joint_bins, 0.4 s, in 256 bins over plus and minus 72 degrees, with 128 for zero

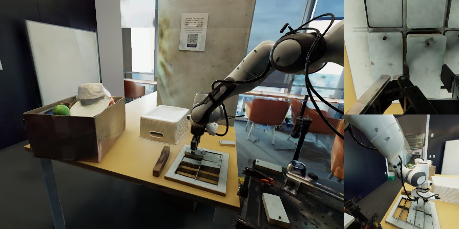R joints -27 60 3 -83 -1 147 -34, 648 -287 56, 5 0 -100, -17 99 0, 49. Camera 352 525 559, 46 -83 -32, -86 -50 5

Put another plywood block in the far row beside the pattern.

128 128 128 128 128 128 128 26
